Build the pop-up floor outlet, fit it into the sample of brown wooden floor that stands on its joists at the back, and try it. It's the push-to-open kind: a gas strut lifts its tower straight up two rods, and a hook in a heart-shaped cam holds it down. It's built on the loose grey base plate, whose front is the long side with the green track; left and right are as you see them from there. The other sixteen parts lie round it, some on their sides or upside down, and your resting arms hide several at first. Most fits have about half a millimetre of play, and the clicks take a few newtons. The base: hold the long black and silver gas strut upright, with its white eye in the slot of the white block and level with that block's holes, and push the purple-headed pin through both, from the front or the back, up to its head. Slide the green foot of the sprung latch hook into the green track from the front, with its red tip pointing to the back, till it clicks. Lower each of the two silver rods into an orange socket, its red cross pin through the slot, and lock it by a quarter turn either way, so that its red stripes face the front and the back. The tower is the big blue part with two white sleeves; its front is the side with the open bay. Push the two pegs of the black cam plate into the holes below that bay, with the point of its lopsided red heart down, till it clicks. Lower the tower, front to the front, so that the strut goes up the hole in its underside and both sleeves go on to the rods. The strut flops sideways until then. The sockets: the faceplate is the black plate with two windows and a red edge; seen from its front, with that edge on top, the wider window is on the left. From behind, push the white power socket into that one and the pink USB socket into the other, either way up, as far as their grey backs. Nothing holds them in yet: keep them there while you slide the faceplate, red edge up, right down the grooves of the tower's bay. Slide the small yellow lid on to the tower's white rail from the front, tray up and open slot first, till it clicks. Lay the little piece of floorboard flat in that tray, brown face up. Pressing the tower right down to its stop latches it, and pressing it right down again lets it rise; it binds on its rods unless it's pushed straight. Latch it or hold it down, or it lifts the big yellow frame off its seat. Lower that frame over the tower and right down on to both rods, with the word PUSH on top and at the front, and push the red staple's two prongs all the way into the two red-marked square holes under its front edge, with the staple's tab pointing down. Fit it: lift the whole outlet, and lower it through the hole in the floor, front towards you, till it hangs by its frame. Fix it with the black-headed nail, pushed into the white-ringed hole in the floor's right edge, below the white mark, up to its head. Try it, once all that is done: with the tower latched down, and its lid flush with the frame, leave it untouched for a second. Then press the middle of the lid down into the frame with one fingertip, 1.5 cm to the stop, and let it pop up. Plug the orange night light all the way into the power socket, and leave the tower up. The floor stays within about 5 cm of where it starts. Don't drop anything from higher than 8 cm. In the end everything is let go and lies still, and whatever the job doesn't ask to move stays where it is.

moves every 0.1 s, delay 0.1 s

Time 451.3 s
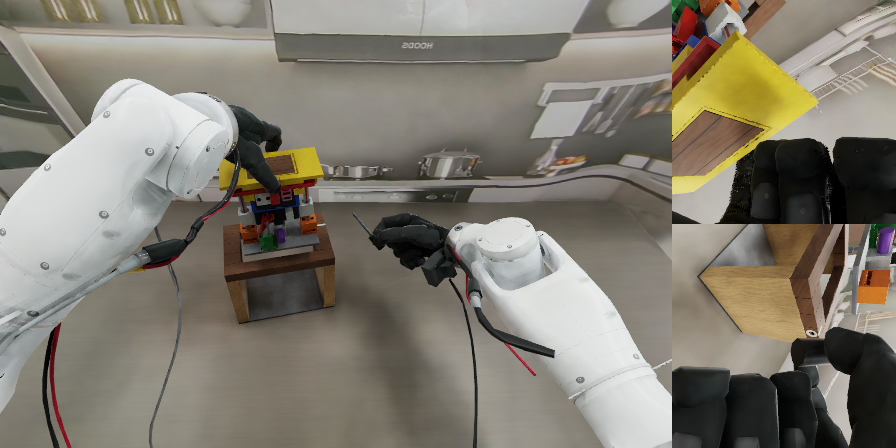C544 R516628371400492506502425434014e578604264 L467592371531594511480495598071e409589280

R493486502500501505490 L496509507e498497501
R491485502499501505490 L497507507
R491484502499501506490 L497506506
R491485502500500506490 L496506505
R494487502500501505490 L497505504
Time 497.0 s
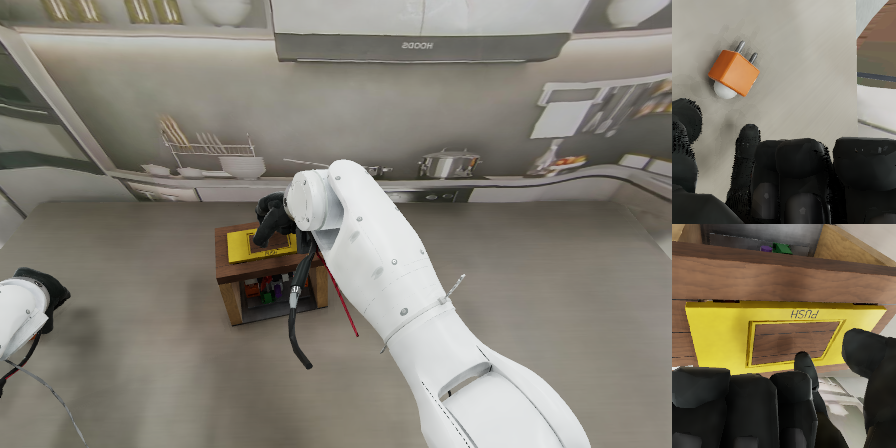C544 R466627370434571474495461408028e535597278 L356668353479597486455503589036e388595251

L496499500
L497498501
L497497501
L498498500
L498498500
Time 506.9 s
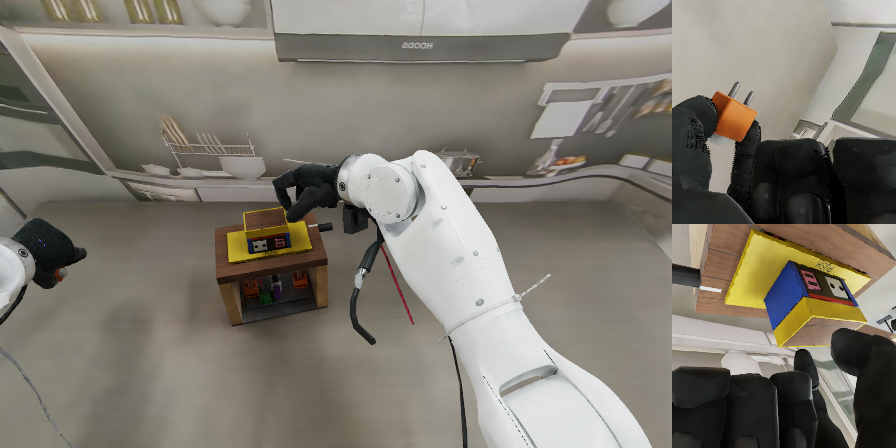C544 R478614373429564472526486404019e549599278 L376639361478597509498491600024e377582243

R506503502502497502500 L518484507502507500500
R505503502502497502500 L519484507502507500500
R505502502503495504500 L526481507503510500500
R508503504503495504500 L531478508503512500500
R507502503502498502500 L519485506502508501500
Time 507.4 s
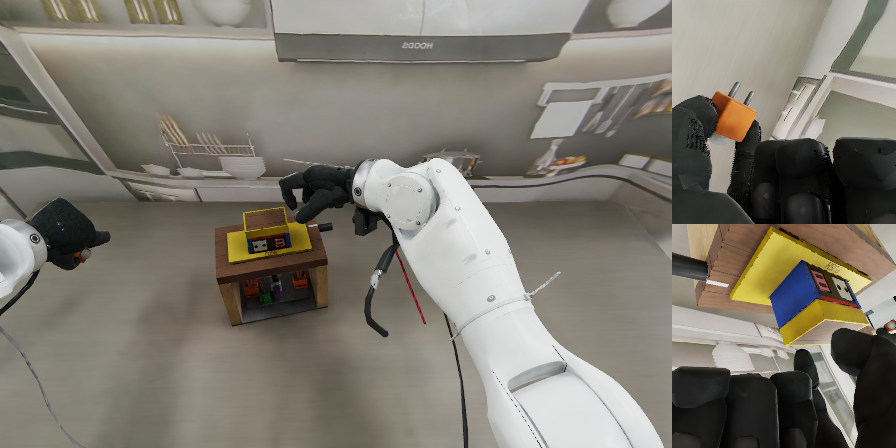C544 R481615374427561469534493406019e551598279 L388630364479597516515487598024e376580243

R506502503502497502500 L521486504502508501500
R506502502503495504500 L529485502502511500500
R509503504503496504500 L534482503502512500500
R506502503502498502500 L521487503502507501500
R505502502502497502500 L523487502502508500500
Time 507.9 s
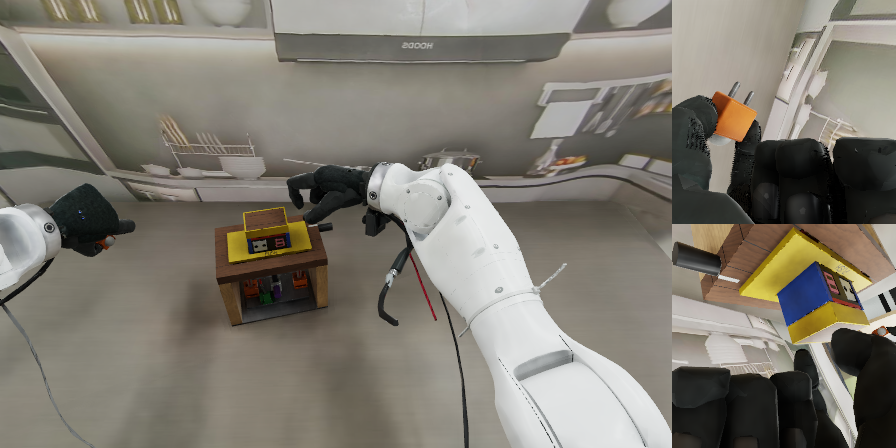C544 R484616375426559467540499408019e552595281 L400624366481596522530485594024e376579245

R506502502503495504500 L531487500501512500500
R508504503503495504500 L536484501502513501500
R506504503502497502500 L524488501502508500500
R502502501 L525490499501509500500
L531490497501512501500
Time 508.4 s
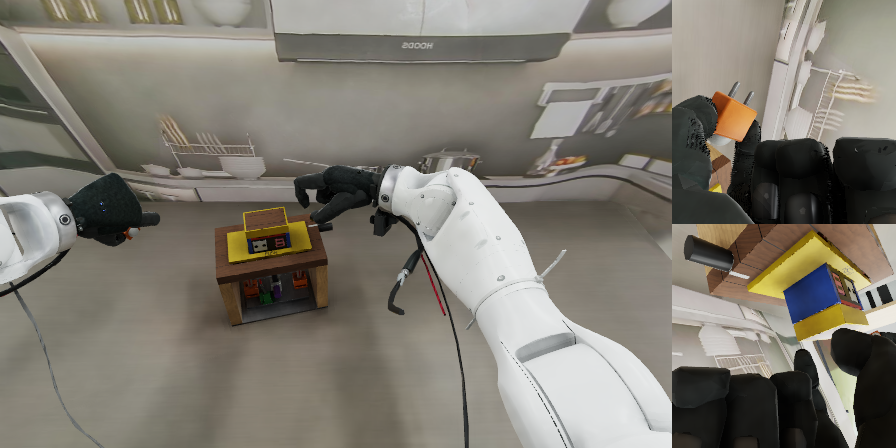C544 R486616376425556465546506411019e553592283 L414618365484595527549484586024e377579247

L537488497501513501500
L537490495501513501500
L538491494501514501500
L535492493500513501500
Re506497501 L535494492499513502500
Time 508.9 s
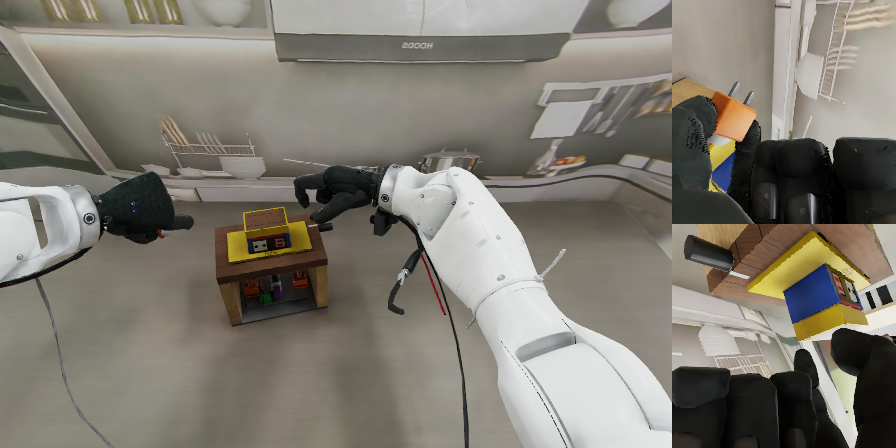C544 R486616376425556465546506411019e553592283 L430615362487595530566486574024e378580250

Re507497502 L537496491499514502500
R501502500 L534497492500513501500
L524499494500509501500
L518501495499507501500
L517501494499507501500
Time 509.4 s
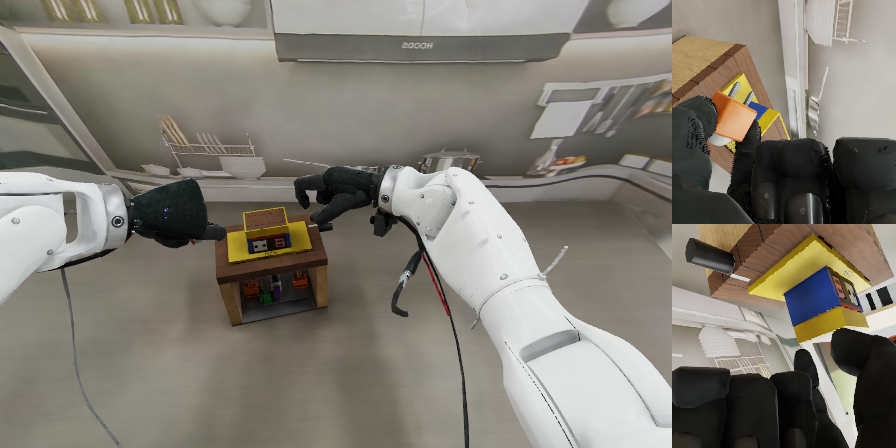C544 R486616376425557465546506411019e554592283 L444615358490595530579490560024e381581254

L516501495499507501500
L516501495499507501500
L517501495499506501500
L523508494498509502500
L531513492497512503500e509498518
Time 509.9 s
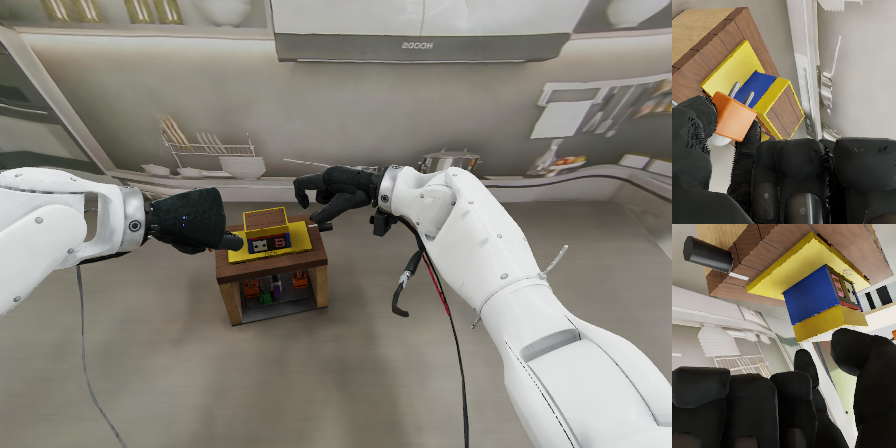C544 R486616376425557465546506411019e554591284 L452617355490595529587494550024e383582259

Re506497501 L531514493496512502500e510497519
Re506497501 L528514497497512503500
R501503499 L525516500497510503500
L523515500496508502500
L519512500497507501500
